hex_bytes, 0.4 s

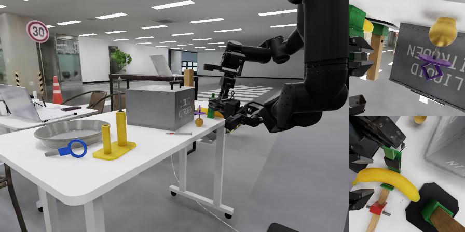R 230 162 997, -21 98 0, 1 0 100, 48. L 173 157 937, -77 -19 61, 0 -96 -30, 14. Camera 240, 0 23 97, 100 0 0

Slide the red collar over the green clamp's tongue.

8098E076E8D986E55DFFF77283382D8E87A0B12ED6
